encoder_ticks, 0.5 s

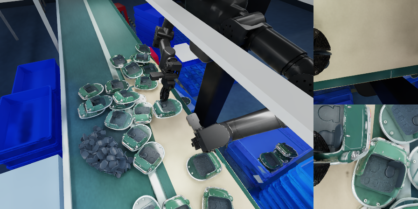R joints -12 -30 67 -121 -94 18 -87, 211 -9 151, 25 4 -97, -2 -100 -5, 16. L joints -2 84 -49 -108 10 5 -52, 166 350 137, -28 -36 -89, -96 10 26, 5. Camera 544 676 952, -26 -61 -75, -92 39 0
1915,1707,2813,674,980,2250,1055,16,2029,3008,1496,822,2158,2109,1452,5

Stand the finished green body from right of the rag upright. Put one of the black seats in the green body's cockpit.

1917,1806,2878,872,1077,2238,1175,0,2011,2912,1534,1196,2113,1840,1357,0
